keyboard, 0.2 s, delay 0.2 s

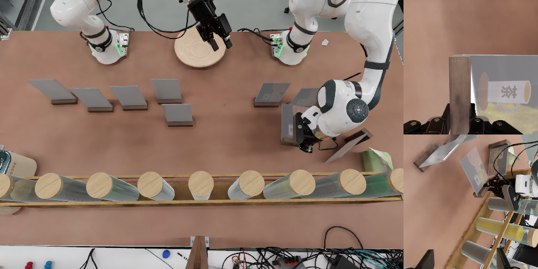R 72 608 550, 51 71 -49, 51 -71 -49, 74. L 428 919 309, -7 100 6, 12 -5 99, 24. Camera 1046, 0 94 35, 100 0 0

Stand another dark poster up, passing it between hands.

L> a14 r20 w7 i4 q4 j1 x24
